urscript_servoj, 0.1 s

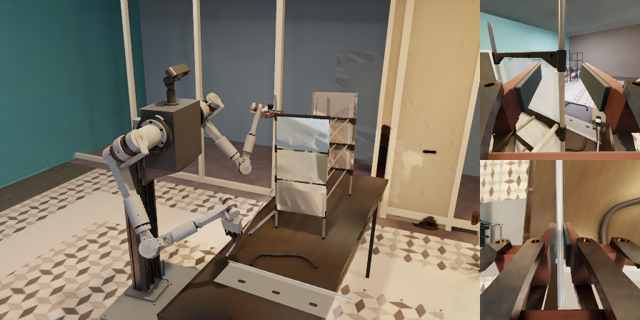R joints 124 -73 -125 -95 58 96 -42, 341 -79 94, -6 48 -88, 100 -4 -9, 8. L joints 48 85 -121 -123 -89 99 20, 402 310 599, 42 -90 14, -90 -43 -5, 50. Camera 944 -1679 1114, -32 88 -34, 94 34 0
servoj([2.1562, -1.2773, -2.1801, -1.6512, 1.0154, 1.6712, -0.7388]) # right
rq_move(229) # right
servoj([0.8406, 1.4810, -2.1134, -2.1525, -1.5604, 1.7247, 0.3508]) # left
rq_move(93) # left

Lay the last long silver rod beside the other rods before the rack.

servoj([2.2143, -1.4992, -2.3027, -1.4727, 0.8881, 1.5812, -0.6184]) # right
rq_move(255) # right
rq_move(91) # left
